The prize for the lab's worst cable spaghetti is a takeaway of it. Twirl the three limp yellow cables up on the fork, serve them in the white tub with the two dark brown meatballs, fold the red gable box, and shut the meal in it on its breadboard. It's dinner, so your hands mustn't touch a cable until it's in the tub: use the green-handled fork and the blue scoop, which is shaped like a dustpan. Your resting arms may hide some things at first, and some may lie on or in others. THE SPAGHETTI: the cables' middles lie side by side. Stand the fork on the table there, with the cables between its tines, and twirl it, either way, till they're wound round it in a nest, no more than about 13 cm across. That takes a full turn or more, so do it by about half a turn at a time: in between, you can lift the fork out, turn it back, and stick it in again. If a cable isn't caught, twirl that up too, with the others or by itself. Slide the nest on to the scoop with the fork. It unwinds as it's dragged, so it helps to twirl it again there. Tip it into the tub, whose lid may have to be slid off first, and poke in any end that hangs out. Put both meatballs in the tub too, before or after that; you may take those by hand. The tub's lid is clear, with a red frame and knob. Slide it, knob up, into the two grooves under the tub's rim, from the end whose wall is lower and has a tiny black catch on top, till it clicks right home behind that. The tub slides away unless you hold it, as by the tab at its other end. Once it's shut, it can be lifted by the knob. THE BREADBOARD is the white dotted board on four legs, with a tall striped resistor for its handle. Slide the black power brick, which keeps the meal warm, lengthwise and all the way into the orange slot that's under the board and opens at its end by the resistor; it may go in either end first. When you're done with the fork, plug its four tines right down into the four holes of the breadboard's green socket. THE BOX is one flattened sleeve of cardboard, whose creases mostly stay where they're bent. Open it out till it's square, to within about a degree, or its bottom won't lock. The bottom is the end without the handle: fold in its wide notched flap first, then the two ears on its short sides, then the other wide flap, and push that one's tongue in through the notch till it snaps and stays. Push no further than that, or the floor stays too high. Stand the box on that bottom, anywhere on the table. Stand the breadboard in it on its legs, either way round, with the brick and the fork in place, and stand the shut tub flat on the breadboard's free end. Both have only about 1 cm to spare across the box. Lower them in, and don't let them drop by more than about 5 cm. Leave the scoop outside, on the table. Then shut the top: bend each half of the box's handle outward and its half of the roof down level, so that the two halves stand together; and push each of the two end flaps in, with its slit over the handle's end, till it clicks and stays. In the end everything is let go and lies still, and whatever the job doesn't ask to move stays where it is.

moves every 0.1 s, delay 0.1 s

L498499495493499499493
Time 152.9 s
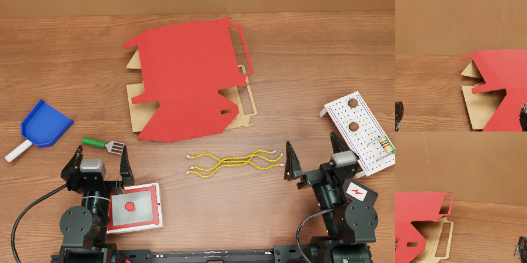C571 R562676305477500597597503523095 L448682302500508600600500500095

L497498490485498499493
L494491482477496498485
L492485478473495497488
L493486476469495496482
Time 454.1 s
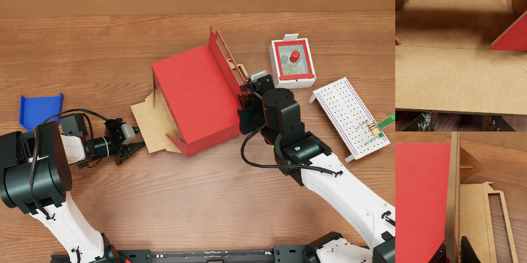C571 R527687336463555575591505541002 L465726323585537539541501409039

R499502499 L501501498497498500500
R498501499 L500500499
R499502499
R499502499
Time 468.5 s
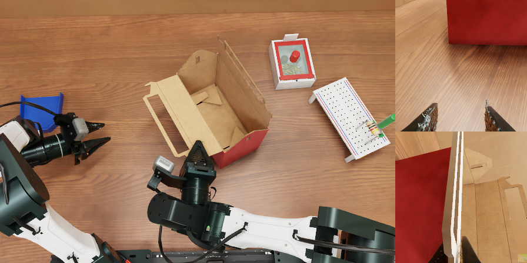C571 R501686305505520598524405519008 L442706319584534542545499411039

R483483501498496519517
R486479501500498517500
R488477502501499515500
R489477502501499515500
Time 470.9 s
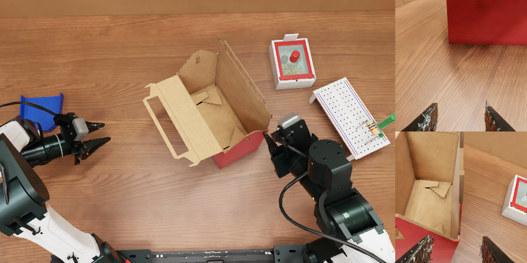C571 R543680312462548579587488548036 L442706319584534542545499411039

R488458499508495512500
R493461500509498509500
R495462501509499509500
R495464501509499508500
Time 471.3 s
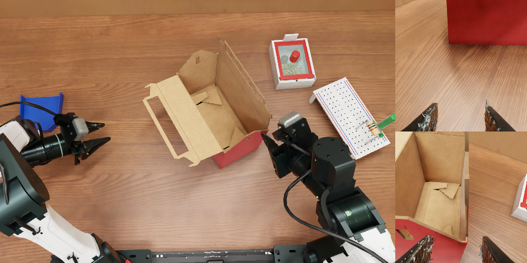C571 R542680311458548577586493551036 L442706319584534542545499411039

R495465501508499508500
R494465501508499508500
R494465501508499508500
R494465501508499508500
R494465501509499508500
R494465501509499508500
R494467502508499507500
R494469502508498506500
R494469502508498506500
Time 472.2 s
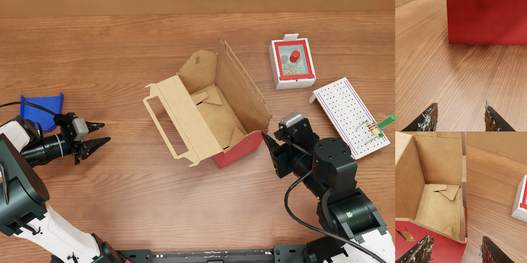C571 R542679311458547577586494551036 L442706319584534542545499411039

R494469502508498506500
R495469502508498506500
R495469502508499506500
R495469503508499505500
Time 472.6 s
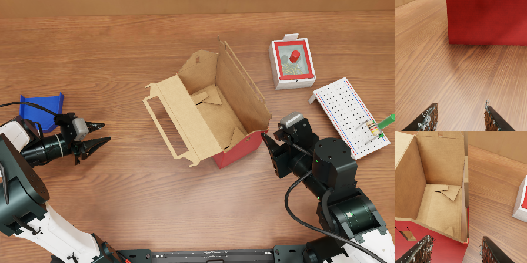C571 R542679311457547577586495551036 L442706319584534542545499411039

R496469503508499505500
R496469503508499505500
R496469503508499505500
R495469503508499505500
R500500500500500500500
R500500500500500500500
hold
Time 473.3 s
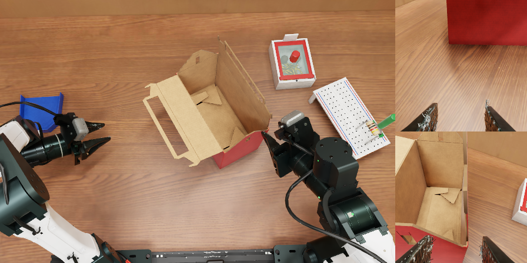C571 R542677311457546578586494551036 L442706319584534542545499411039

R500498499
R499491500503500502500
R497478500506499504500
R496472501507499505500
R496474501507499505500
R496475501506499505500
R496477501506499504500
R496478501506499504500
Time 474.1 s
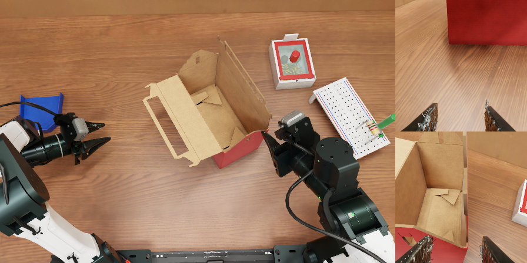C571 R542677311456545578586495551036 L442706319584534542545499411039

R497478501506499504500
R497478501506499504500
R497478501506499504500
R497479501505499504500
R497479501505499504500
R497482501505500504500
R498485501504500503500
R498487501503500503500
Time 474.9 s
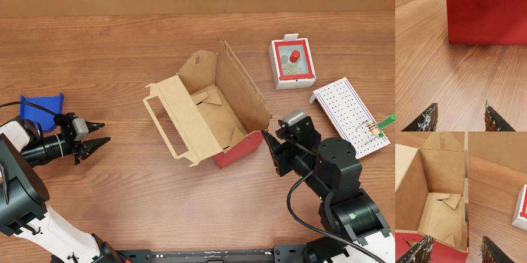C571 R541674311455543579585495552036 L442706319584534542545499411039

R498488501503500502500
R498488501503500502500
R498488501503500502500
R499488501503500502500
R499488501503500502500
R499490501502500502500
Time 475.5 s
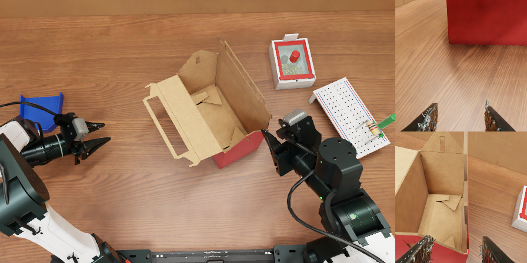C571 R541674311455542579586495551036 L442706319584534542545499411039

R499491500
R498491500
R498491500
R499491500
R499492501
R499493500
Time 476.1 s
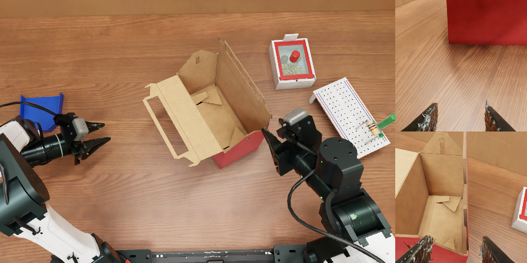C571 R541673311455541579586495551036 L442706319584534542545499411039

R499493500
R499493500
R499493500
R499493500
R499493500
R499493500
R499493500
R499493500
R499495500
R499497500
R499498500
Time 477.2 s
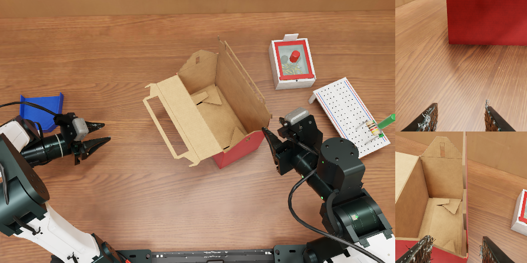C571 R541672311455540580586495551036 L442706319584534542545499411039

hold
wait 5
R500509506500501498500
R501519513499502497500
R501524517499503496500
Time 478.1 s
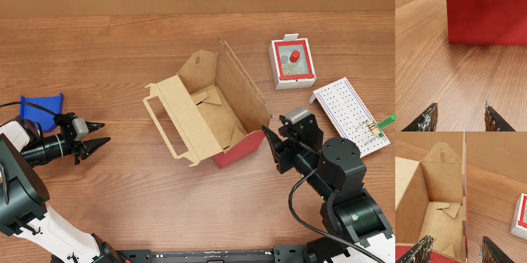C571 R540669313454537581586495551036 L442706319584534542545499411039

R501533517496503494500
R500533514495502494500
R499530512496502494500
R498525510497501495500
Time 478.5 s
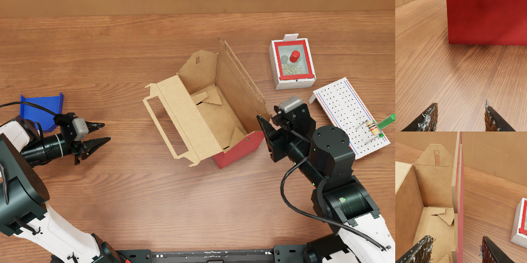C571 R539673319455537581586494550036 L442706319584534542545499411039

R496521510498501496500
R495518509498501496500
R495515510498501497500
R499511506499501497464
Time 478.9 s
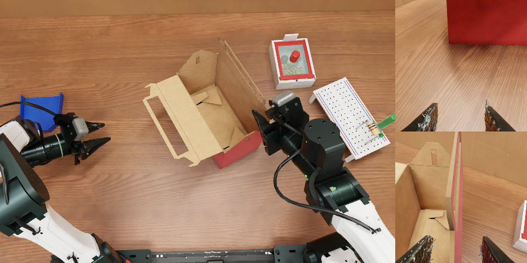C571 R537675324455537581586494550036 L442706319584534542545499411039

R500508503499501497464
R501504501500501497488
R500505500
R500505500
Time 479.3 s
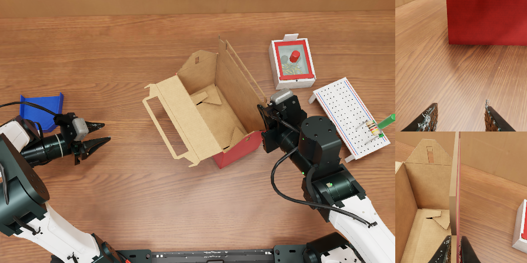C571 R537677325456538582587493549002 L442706319584534542545499411039

R500505500
R502506501496500504499
R504506503492500511499
R505508504488499518499
R505509504486499523499
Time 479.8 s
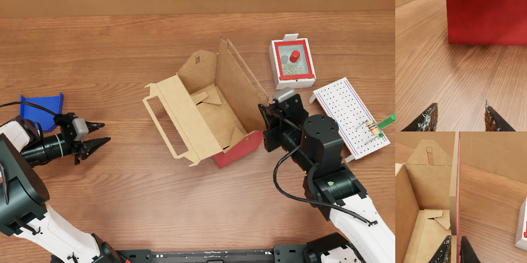C571 R538677326454538580587502549002 L442706319584534542545499411039

R504514501484499525499
R502518498482498526499
R501522496480498526499
R500527494479497527499
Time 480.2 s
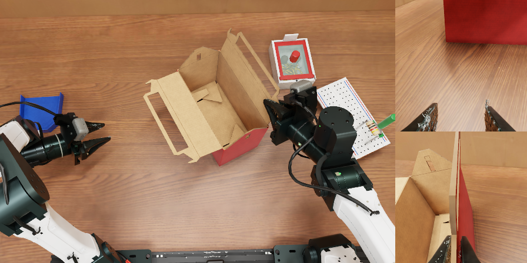C571 R541677328446535576584530546002 L442706319584534542545499411039

R499527493479497527499
R499528492478497527499
R499529491477497527499
R499529490477497528499
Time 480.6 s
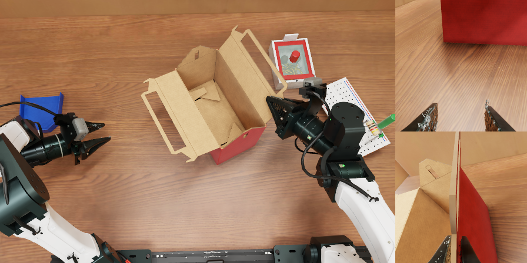C571 R542678330438529573573554541002 L442706319584534542545499411039

R499529489477497528499
R499530489476497528499
R499530489476497527499
R499530489476497527499
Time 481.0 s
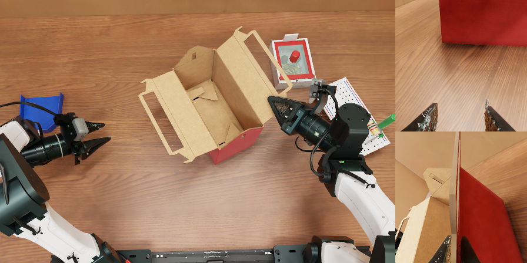C571 R543681331429519568552579532002 L442706319584534542545499411039

R499528488478497522499
R499526488480497518499
R497512490489498507499
R496499493498499498499
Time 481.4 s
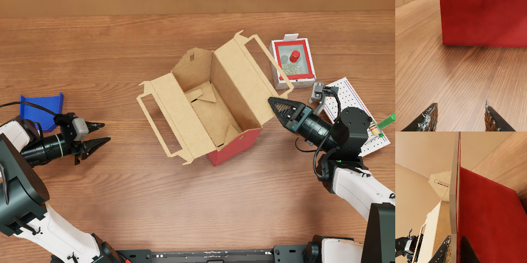C571 R543684331425514565537590522002 L442706319584534542545499411039

R496495494503499493499
R497494497506500491499
R498497499505500492529
R499499499504500494529
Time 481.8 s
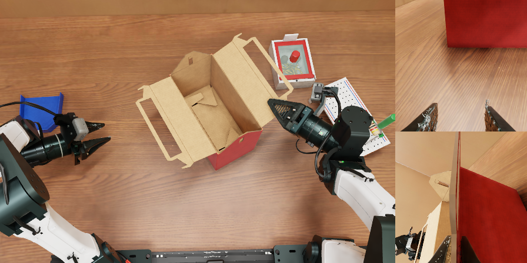C571 R543682330425517564539590521008 L442706319584534542545499411039

R500500500503500496517
R499501500503501497500
R500501500502501497500
R500502500502501497500
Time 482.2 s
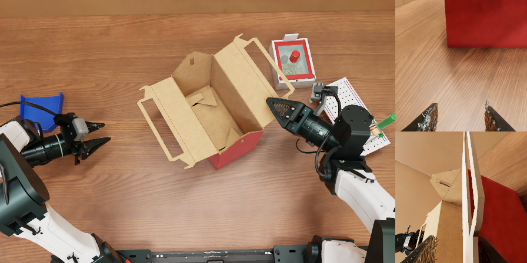C571 R543682330425518564541588523030 L442706319584534542545499411039

R501506499500501498500
R502509499498501499500
R502509499
R502509499
R501509499
R501509499
R501509499
R501509499
R501509499
R501509499
R501508499
R501508499
R501508499
R501508499
R501508499
R501508499
R501507498
R501506498
R501506498
R500506498
R500506498
R500506498
R501506498
R501506498
R500505498
R500505498
R500505498
R500505498
R508507488498500499500
R516508477497499499500
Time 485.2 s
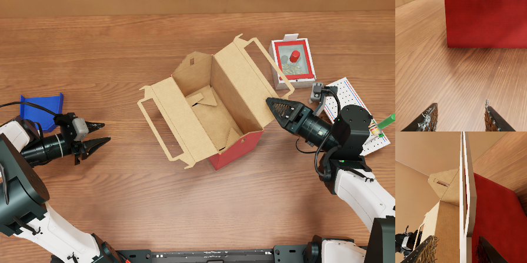C571 R543683330426519564541588522030 L442706319584534542545499411039

R525499469
R527486466505497500500
R533476476505492492500
R537473485503488484500
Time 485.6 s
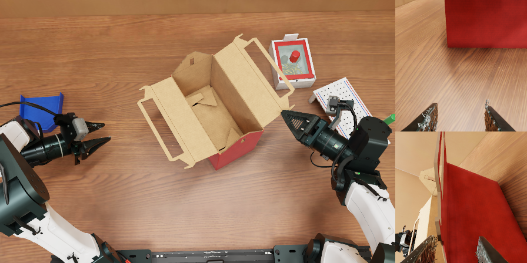C571 R553687321429526565542590510030 L442706319584534542545499411039

R547466499512483470500
R555468507520478459500
R560482507519475453506
R567491506516474449506
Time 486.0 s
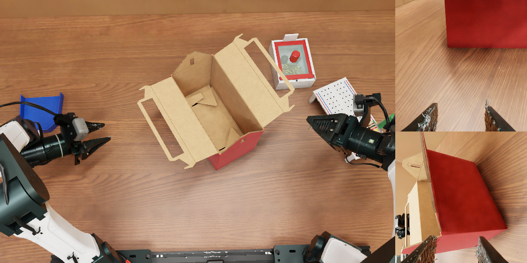C571 R568681317428547552555583501031 L442706319584534542545499411039

R570497505514473448505
R569501501508475450500
R569503498502477452500
R569503496498479453500
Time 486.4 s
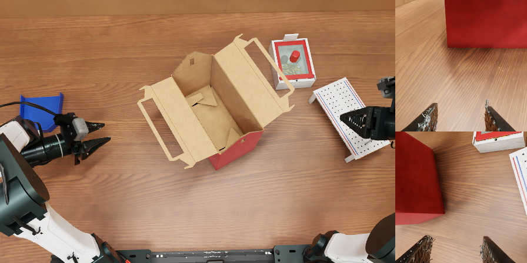C571 R588680319446573541584549523037 L442706319584534542545499411039

R567506496496482456500
R564509494494485460500
R543521491494490473500
R525531491495494484500
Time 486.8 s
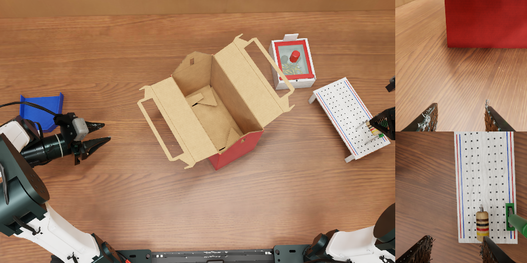C571 R609683318478593531591508540037 L442706319584534542545499411039

R509531490496497493500
R502524491497499498500
R501510496
R501503498
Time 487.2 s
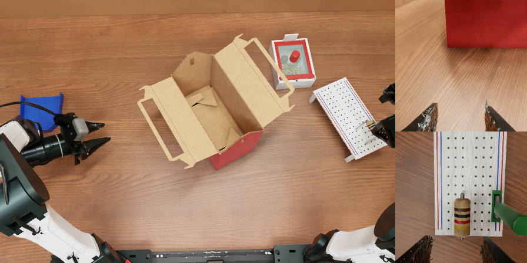C571 R611692316483595526590505543037 L442706319584534542545499411039

R501495502502500499500
R501491506503500499500
R501491505503500499500
R501491505504501499500
R502491505504501499500
R501491505503501499500
R501491505503501499500
R501491504503501499500
R502491504503501499500
R502491504503501499500
R501491504503501499500
R501491504503501499500
R501491504503501499500
R502491504503501499500
R501491504503501499500
R499499508503501500500
R497506512503501500500
R494513513
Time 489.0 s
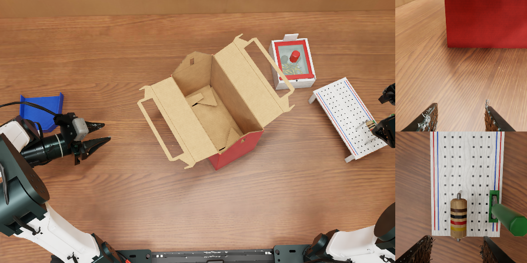C571 R612692318485595528590502543037 L442706319584534542545499411039

R490521509
R490524505498502504500
R491524504497502504500
R491521503497502503500
